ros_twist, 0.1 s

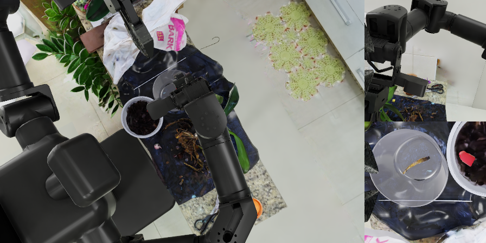R 426 104 174, 10 37 -92, 7 92 38, 24. L 361 144 459, -4 -86 -50, -8 51 -86, 24. Camera 271 -133 1198, 8 13 -99, 83 -55 0

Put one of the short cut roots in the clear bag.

right_twist: {linear: {x: 0.059, y: -0.118, z: 0.049}, angular: {x: 0.32, y: 0.41, z: -1.06}}
right_gripper: {position: 0.024}
left_twist: {linear: {x: 0.000, y: 0.000, z: 0.000}, angular: {x: 0.00, y: 0.00, z: 0.00}}
left_gripper: {position: 0.024}
